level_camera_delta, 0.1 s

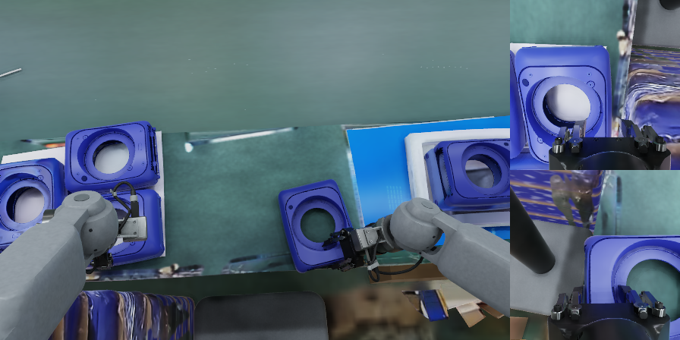R 179 1028 114, -44 89 -11, -25 -1 97, 47. L -330 909 114, -22 97 -2, 14 2 -99, 48. Camera 1045, 0 95 32, 100 0 0

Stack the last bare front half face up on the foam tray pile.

R499463501501500501456 L500500500500500500501
